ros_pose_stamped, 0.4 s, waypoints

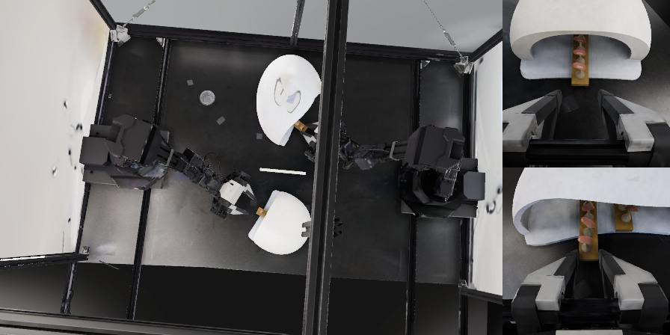R 141 -61 26, 44 68 -58, 85 -53 2, 23. L -118 93 40, -33 -73 -60, -91 42 0, 41. Camera -212 64 1488, 15 2 -99, 10 -100 -1
right_pose: {position: {x: 0.1409, y: -0.0608, z: 0.0260}, orientation: {x: -0.776, y: -0.436, z: -0.404, w: 0.211}}
right_gripper: {position: 0.0228}
left_pose: {position: {x: -0.1180, y: 0.0932, z: 0.0397}, orientation: {x: 0.482, y: -0.754, z: 0.242, w: 0.376}}
left_gripper: {position: 0.0406}

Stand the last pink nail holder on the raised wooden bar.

right_pose: {position: {x: 0.1482, y: -0.0493, z: 0.0263}, orientation: {x: -0.775, y: -0.437, z: -0.405, w: 0.210}}
right_gripper: {position: 0.0000}
left_pose: {position: {x: -0.1174, y: 0.0936, z: 0.0388}, orientation: {x: 0.483, y: -0.753, z: 0.242, w: 0.374}}
left_gripper: {position: 0.0417}
